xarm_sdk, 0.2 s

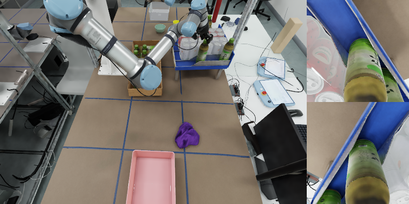R 731 -129 359, 37 27 -89, -57 82 1, 55. L 706 205 358, 39 -23 -89, 51 86 -1, 56. Camera 436 -1129 1015, -5 58 -81, 100 5 -3
right.set_servo_cartesian([731.0, -129.2, 359.3, 179.5, 27.2, -145.2])
right.set_gripper_position(538)
left.set_servo_cartesian([706.2, 205.1, 357.9, -179.6, 26.9, 149.8])
left.set_gripper_position(548)

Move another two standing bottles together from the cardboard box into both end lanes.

right.set_servo_cartesian([667.7, -135.9, 383.9, 179.7, 26.6, -143.2])
right.set_gripper_position(543)
left.set_servo_cartesian([647.5, 199.2, 383.6, -179.5, 26.5, 147.9])
